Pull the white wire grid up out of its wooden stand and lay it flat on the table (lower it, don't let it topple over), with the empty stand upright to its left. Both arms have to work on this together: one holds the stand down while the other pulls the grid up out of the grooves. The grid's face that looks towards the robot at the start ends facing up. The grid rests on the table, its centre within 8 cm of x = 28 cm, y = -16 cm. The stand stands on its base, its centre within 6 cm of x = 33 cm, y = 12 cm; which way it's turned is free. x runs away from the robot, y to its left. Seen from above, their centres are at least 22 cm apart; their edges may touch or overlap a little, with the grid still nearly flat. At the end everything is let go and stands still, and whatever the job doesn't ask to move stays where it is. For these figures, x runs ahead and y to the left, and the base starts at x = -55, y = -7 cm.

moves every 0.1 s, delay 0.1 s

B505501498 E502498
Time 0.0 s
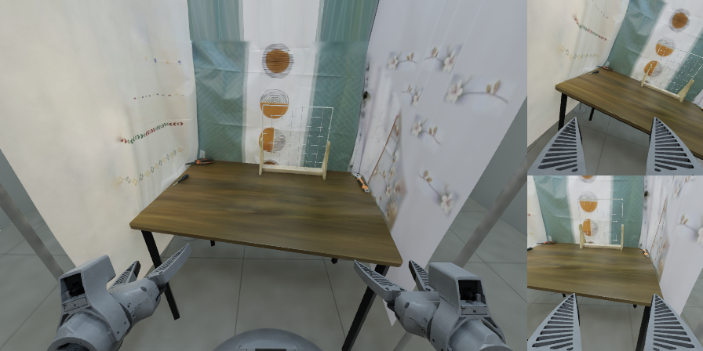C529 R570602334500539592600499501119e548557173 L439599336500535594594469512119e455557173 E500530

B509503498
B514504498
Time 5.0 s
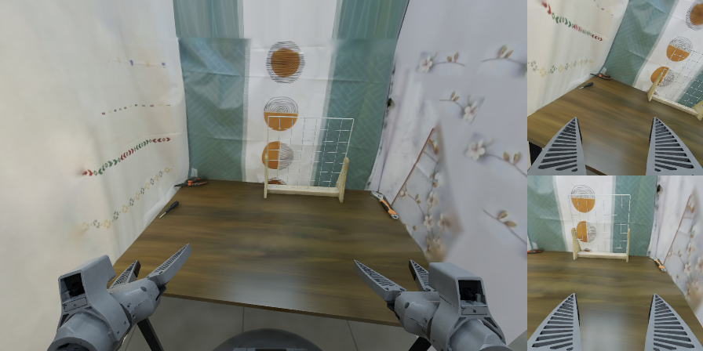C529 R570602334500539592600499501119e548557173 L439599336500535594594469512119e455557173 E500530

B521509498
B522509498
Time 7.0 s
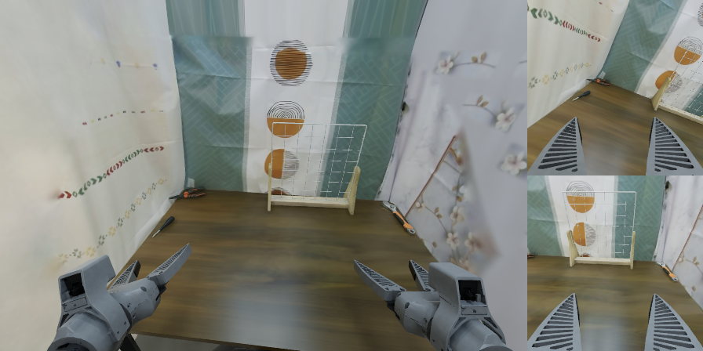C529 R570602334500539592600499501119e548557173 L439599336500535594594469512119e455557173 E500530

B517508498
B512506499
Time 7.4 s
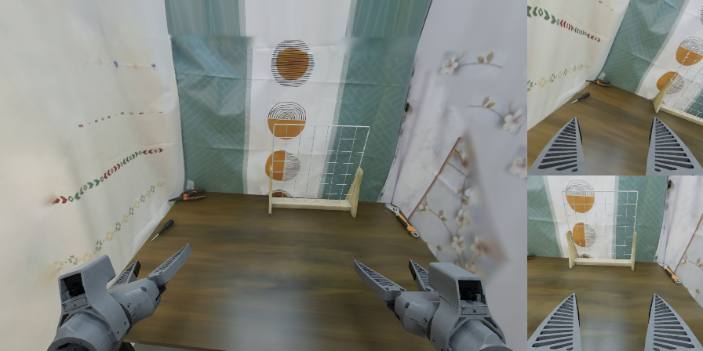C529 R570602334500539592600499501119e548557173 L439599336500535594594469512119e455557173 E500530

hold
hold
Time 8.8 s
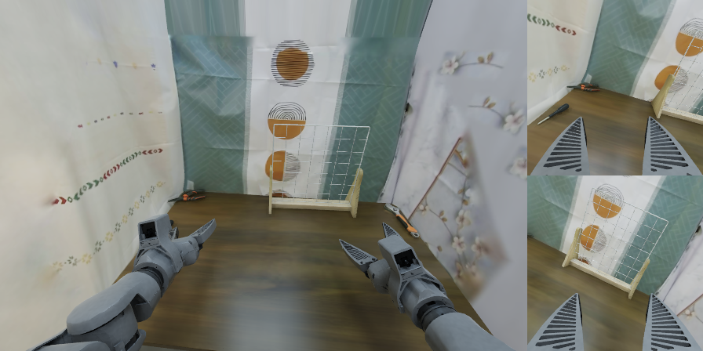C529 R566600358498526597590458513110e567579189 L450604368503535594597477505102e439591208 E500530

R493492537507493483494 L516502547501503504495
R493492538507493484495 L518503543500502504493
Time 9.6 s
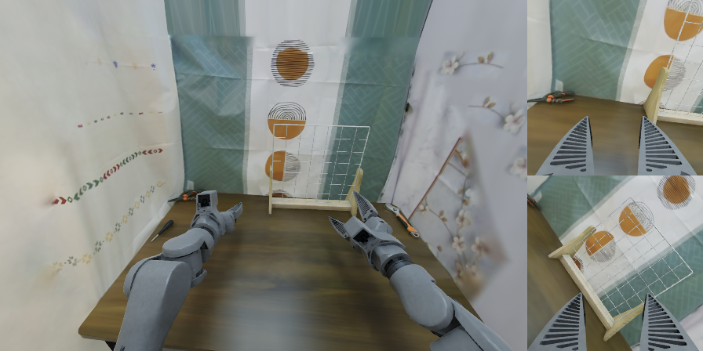C529 R561598387489512599558420516098e585591217 L469610398508536593599487497083e439599242 E500530

R495491537507493483500 L532507522501502504500
R495491538507493483500 L533508521501502504493
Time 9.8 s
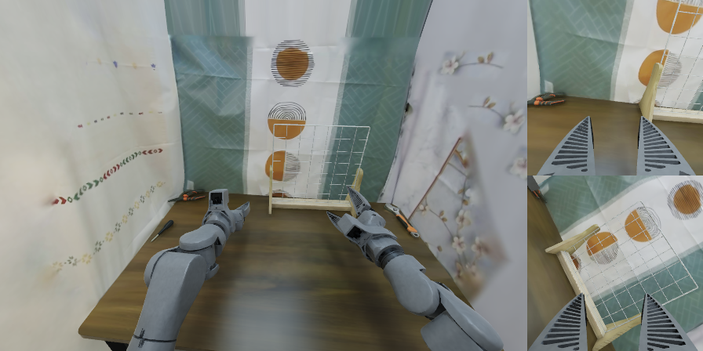C529 R560597394485510598547413515095e589592224 L476612402509536593599490495078e440599247 E500530

R494491537507494483500 L533509520500502503500
R495491537507494483495 L534509520500502503493
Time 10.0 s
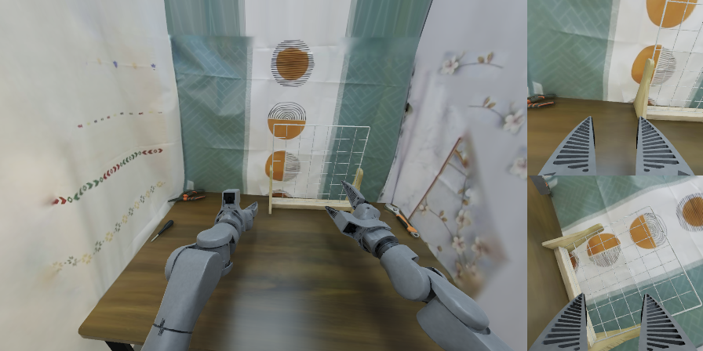C529 R559597401482508598536408514094e592592232 L483615406509536593599492493073e443599252 E500530

R495490538507493483495 L535508520501503504500
R496490536507494484500 L532507519501503504494
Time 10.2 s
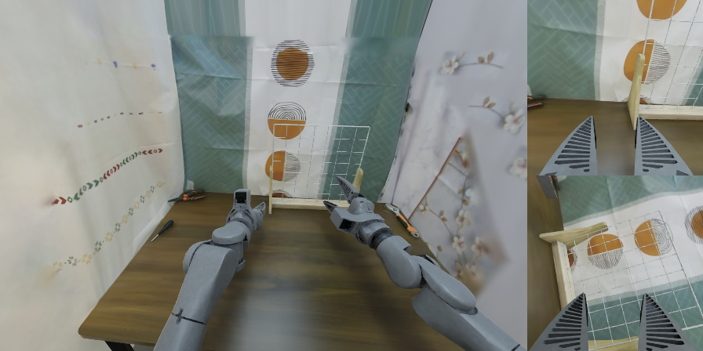C529 R557596408478506597524404512090e595591239 L491617409510537592599494491068e445599257 E500530

R497490533507495486500 L528507518501502503500
R497491527506496489500 L523505515501501502500
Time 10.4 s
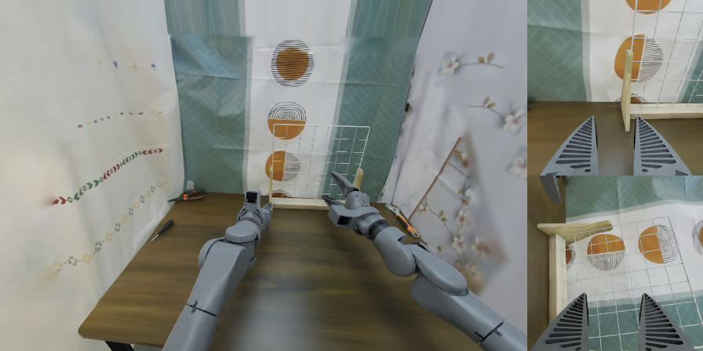C529 R556596414474505597513401508089e596591247 L497620413512537592599497489064e447598261 E500530

R498492522505496490500 L520503512500501502500
R498493515503497493500 L513500509
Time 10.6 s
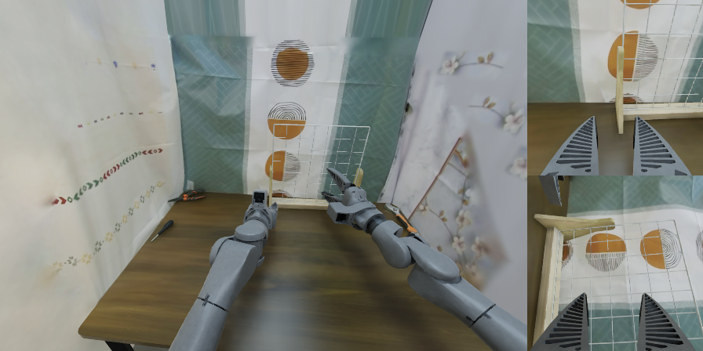C529 R556595419472504596505400505089e597590252 L502621415512537592599498488063e449597264 E500530

R499494510502499496500 L508499506
R498497504 L503499503
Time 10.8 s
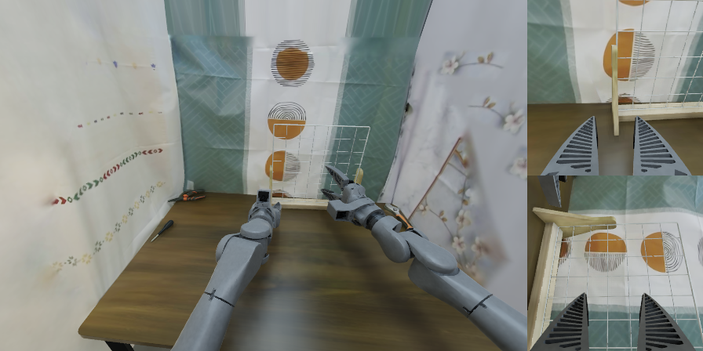C529 R556594422471503596501400504089e598589255 L504622416512537592599499487063e450597266 E500530

R498499501 L501498502e496499504
L499498502e495499503
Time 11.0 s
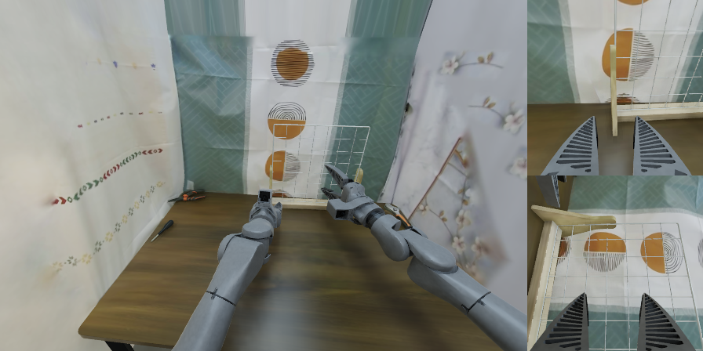C529 R556594422470503595500400503089e598589256 L505622417512537592599499487063e450596267 E500530

L499498501
hold
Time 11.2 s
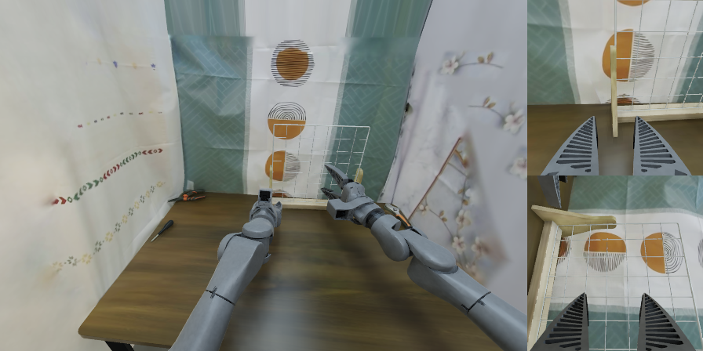C529 R556594422470503595500400503089e598589256 L505622417512537592599499488063e450596268 E500530

hold
hold
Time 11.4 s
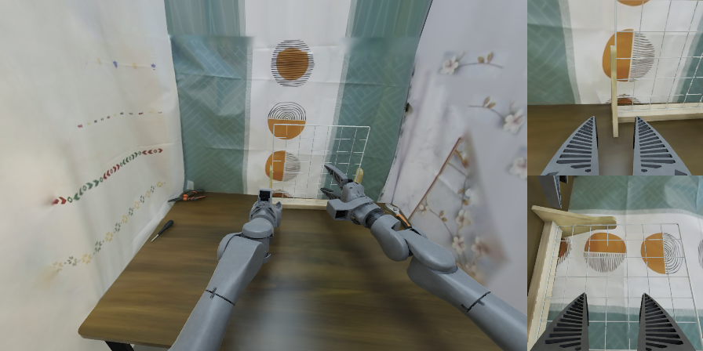C529 R555594422470503595500400503089e598589256 L504621417512537592599499488063e450596268 E500530

hold
R498499506 L501502507500500500494
R496499513 L502504513500500501494
R494498522500499500495 L503506523501500500491
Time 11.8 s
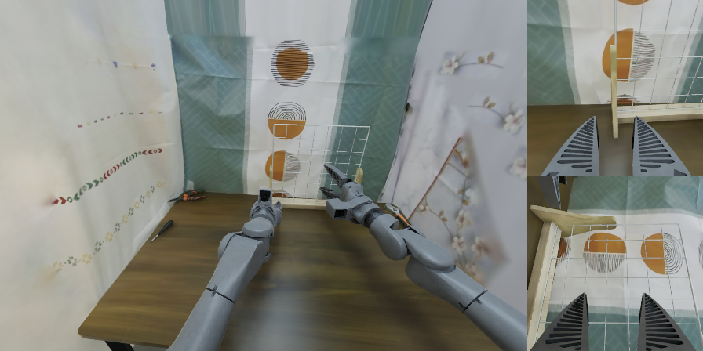C529 R555593424470503596500400503089e597589257 L505622419512537592599500488059e450596269 E500530

R492498528500498500495 L503507530501500500494
R492496529 L504507531501500500492
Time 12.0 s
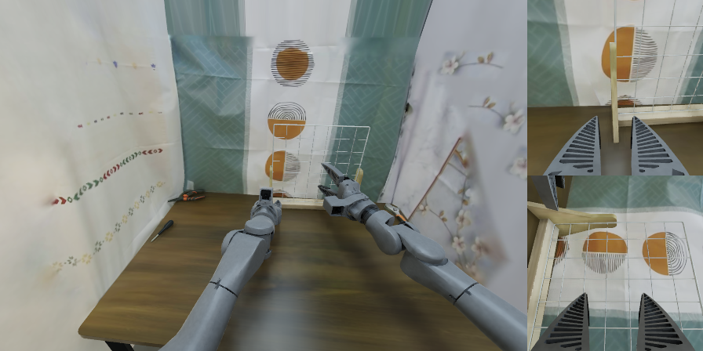C529 R554594428470503595500400503085e595589262 L505624423511537592599500488052e450594273 E500530

R492494528 L505505530501500500495
R493495523 L504504524500500500495
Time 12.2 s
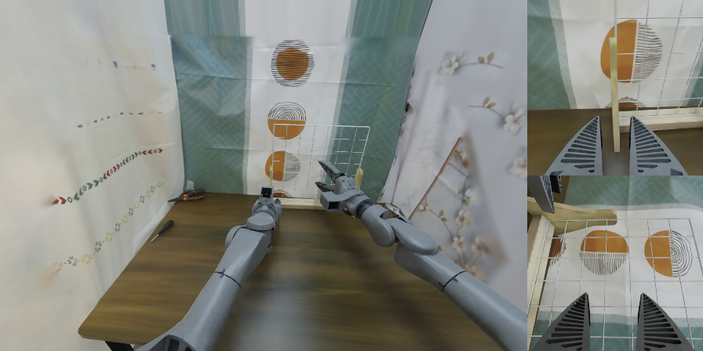C529 R552594434469503595500400503083e593589267 L506626429511536593599501488047e451592278 E500530

R494496518 L503503520e498488522
R496497512 L503501513e496491516
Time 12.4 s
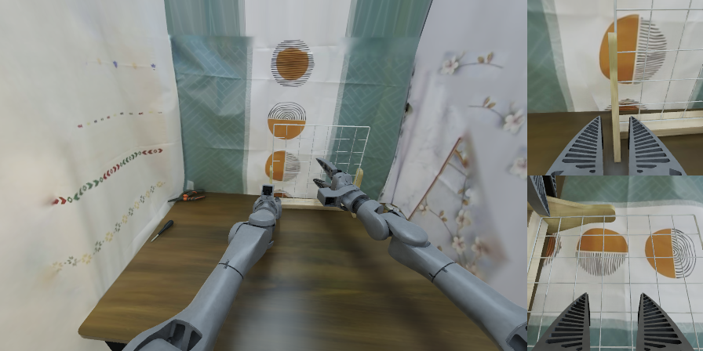C529 R551593438469503595500400503083e591588271 L507627434511537592599500488044e452590283 E500530

R497498507 L498500509
R498499503500499500460 L499500505501500500460
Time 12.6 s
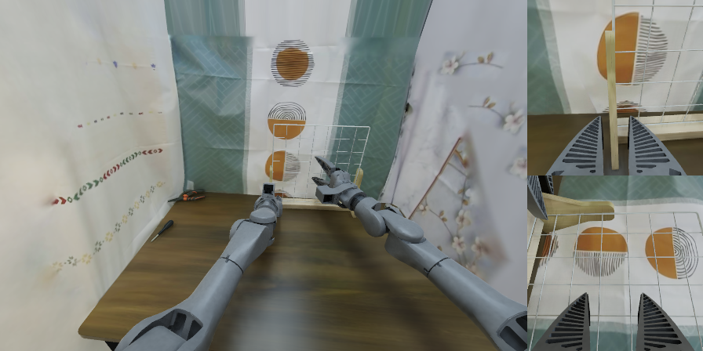C529 R550593440469503595500400503083e590588273 L507627436511536592599500488043e451588286 E500530

R498500501500499500460 L500500502500500500460
R499500500500499500460 L500500500500500500477
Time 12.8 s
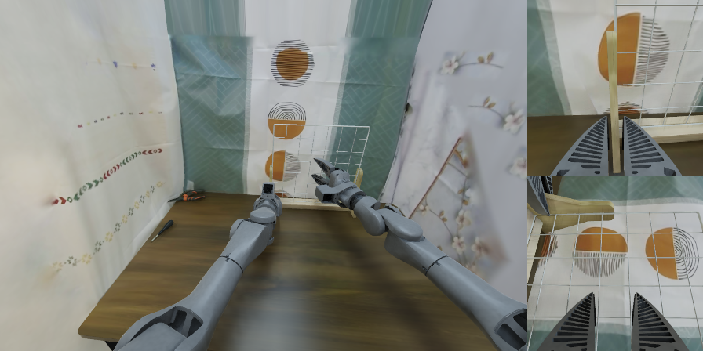C529 R550593441469503595500400503059e589588274 L507627437511536593599501488018e451588286 E500530

R500499500500500500460 L501500500500500500488
R500499500500500500460 L501500500500500500488
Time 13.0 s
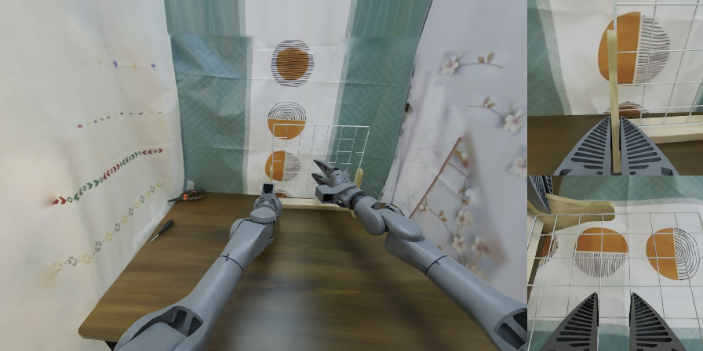C529 R550593441469503595500400503054e589588274 L507627437511536593599501488013e451588287 E500530

R500499500500500500460 L500500500500500500488
hold
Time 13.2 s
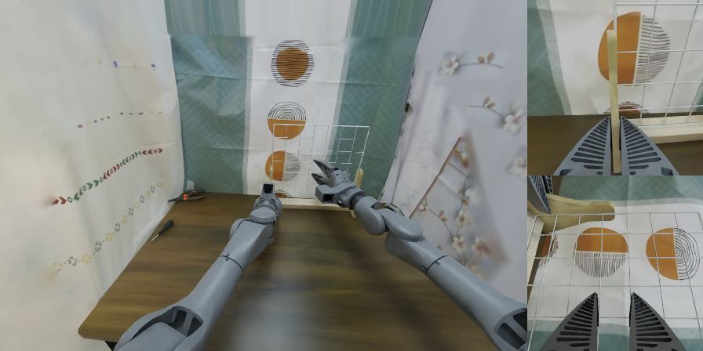C529 R550593441469503595500400503054e589588274 L507627437511536593599501488013e451588287 E500530

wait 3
R500489500
R500478500
R500460500
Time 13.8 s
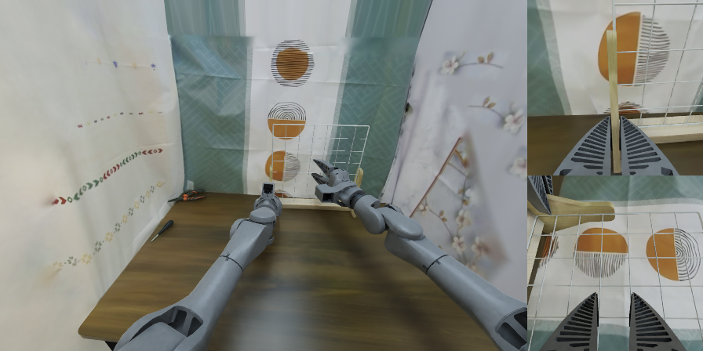C529 R550591441469504595499400504054e590587274 L507627437511536593599501488013e451588287 E500530

R501447500
R501445499
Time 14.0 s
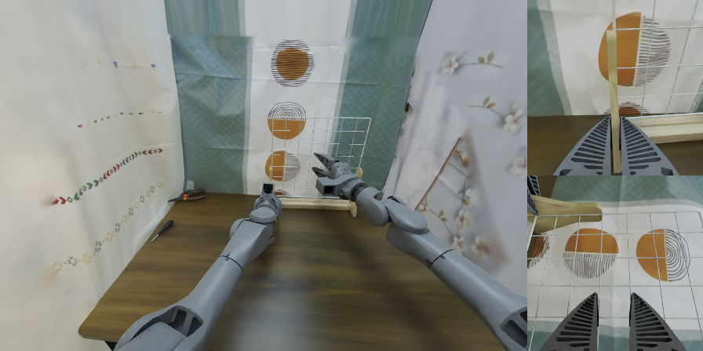C529 R549583441468504595499400504054e591587275 L507627437511536593599501488013e451588287 E500530

R501441500
R501440500
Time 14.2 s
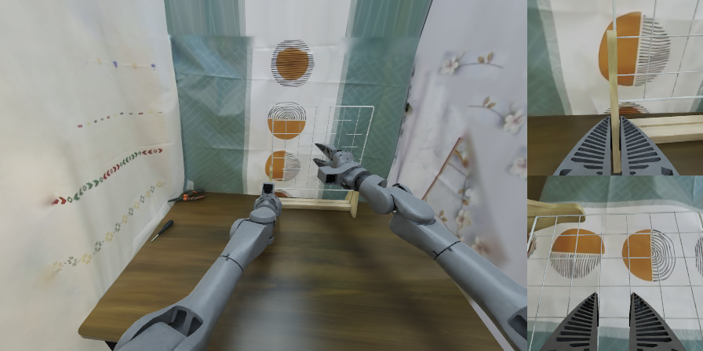C529 R549573440468504595499400504054e593585276 L507627437511536593599501488013e451588287 E500530

R501438501
R502439501
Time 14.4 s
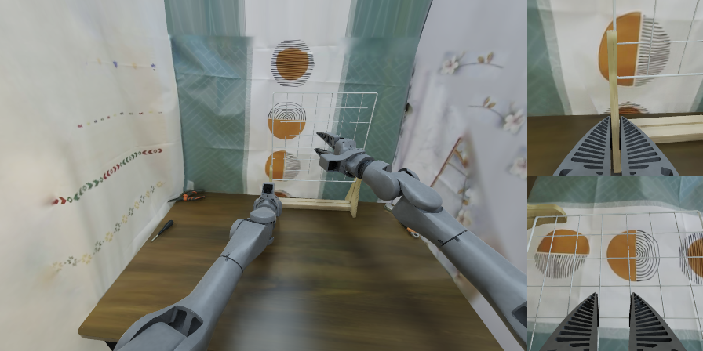C529 R549562440468504595499400504053e594583278 L507627437511536593599501488013e451588287 E500530

R502438500
R502460500
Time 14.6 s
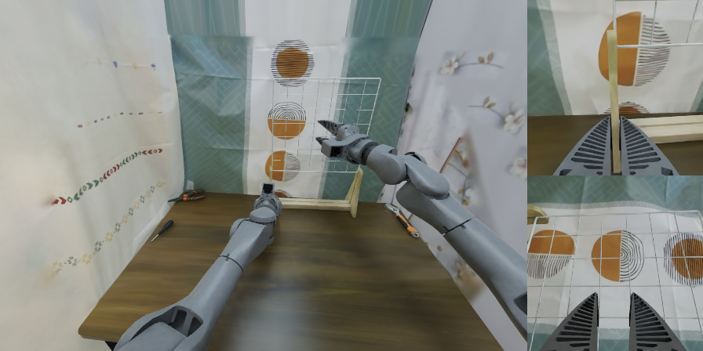C529 R549551440468504595499400504053e595581281 L507627437511536593599501488013e451588287 E500530

R503482501
R503497501
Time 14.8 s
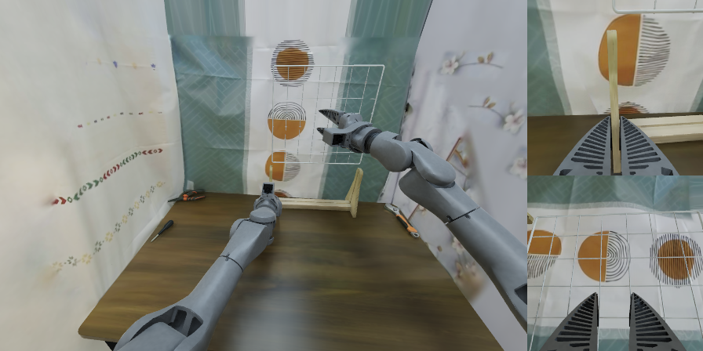C529 R549544440468503595499400503053e596579283 L507627437511536593599501488013e451588287 E500530

R503498501
R503498501
R503498501
R503498501
R503499501
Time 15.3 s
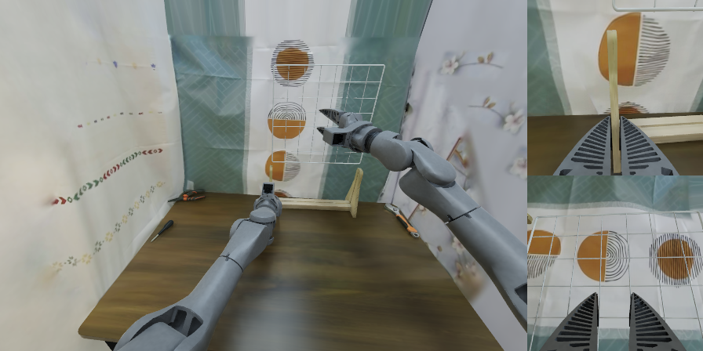C529 R549544440468503595499400503053e596579284 L507627437511536593599501488013e451588287 E500530

R502500501
hold
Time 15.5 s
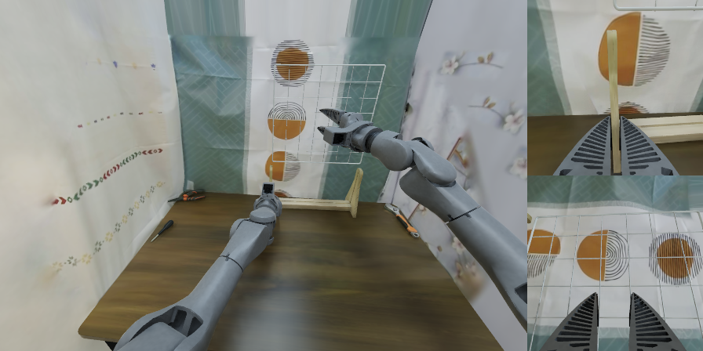C529 R549544440468503595500400503053e596579284 L507627437511536593599501488013e451588287 E500530

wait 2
R500499497498500500490 L499498499
R500499494495500500490 L497496499
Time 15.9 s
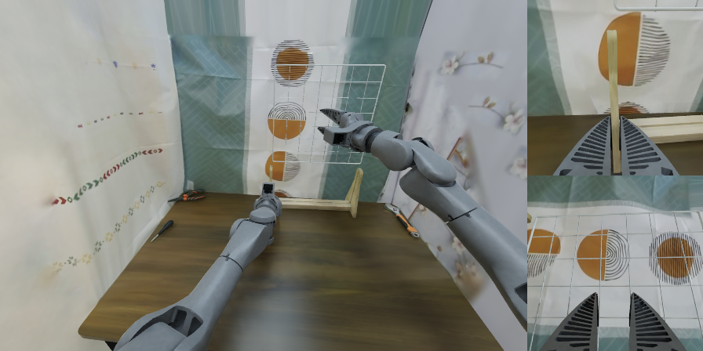C529 R550544440469504595500400504053e596579284 L507627437511536593599501488013e451588287 E500530

R501498487490500501490 L489491497
R502498481485500502490 L482489495
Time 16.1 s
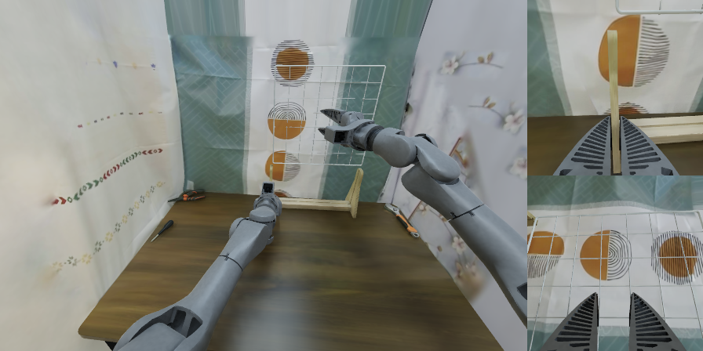C529 R550545439469509594500400510053e596578284 L506626436511536593599501488013e451588286 E500530

R501499478483500501490 L472490493
R501501477482500501490 L467492491
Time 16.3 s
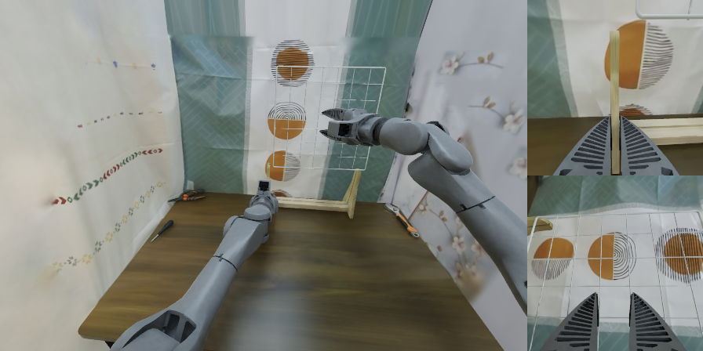C529 R550546435468520593502402522053e598576286 L502624435511536593599501488013e448589284 E500530

R502504477482500501490 L457495488
R503505478483500501490 L453498486
